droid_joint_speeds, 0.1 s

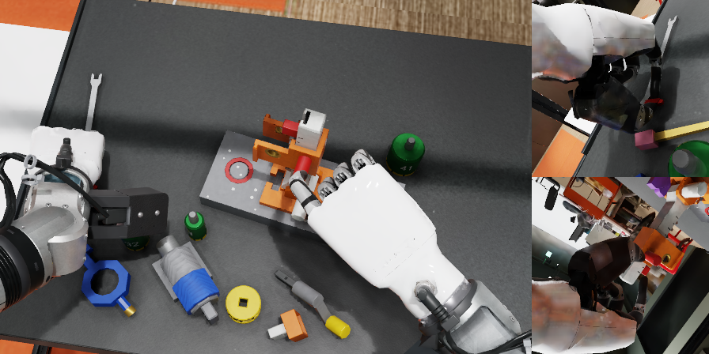R joints -27 -51 42 4 -71 -4 -39, 354 -42 170, 69 45 -56, 11 71 70, 25, tips 11 85 182, 0 124 182, -11 82 116, -28 85 117, -46 87 119. L joints -61 42 -85 32 -6 41 -3, 381 233 3, -2 13 -99, -99 -16 0, 4, tips 6 -91 180, -4 -114 176, -16 -84 118, -33 -83 117, -51 -87 118. Camera 93 -33 765, 40 6 -91, 14 -99 0

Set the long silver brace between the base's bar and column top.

[0.00, 0.00, 0.00, 0.00, 0.00, 0.00, 0.00, 0.66, 0.000, 0.000, 0.000, 0.000, 0.000, 0.000, 0.000, 0.000, 0.000, 0.000, 0.000, 0.000, 0.000, 0.000, 0.000, 0.02, -0.02, -0.02, -0.02, 0.04, 0.07, 0.09, 1.00, 0.000, 0.000, 0.000, 0.000, 0.000, 0.000, 0.000, 0.000, 0.000, 0.000, 0.000, 0.000, 0.000, 0.000, 0.000]
